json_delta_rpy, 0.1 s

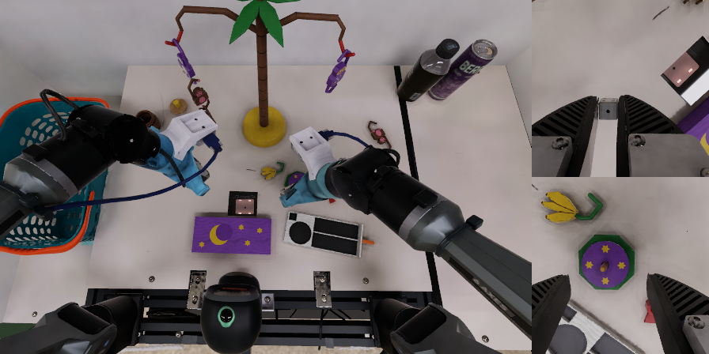R 276 -113 61, 22 14 -97, 48 -88 -2, 66. L 303 127 80, 13 -17 -98, -74 -67 2, 15. Camera 140 -27 583, 28 1 -96, 1 -100 -1

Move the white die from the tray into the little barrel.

{"right": {"position": {"x": -0.1, "y": -0.9, "z": 0.6}, "rotation": {"roll": -0.2, "pitch": 0.2, "yaw": -0.1}, "grip": 0.71}, "left": {"position": {"x": 17.8, "y": 21.4, "z": 1.9}, "rotation": {"roll": -0.1, "pitch": -0.3, "yaw": 6.6}, "grip": 0.12}}
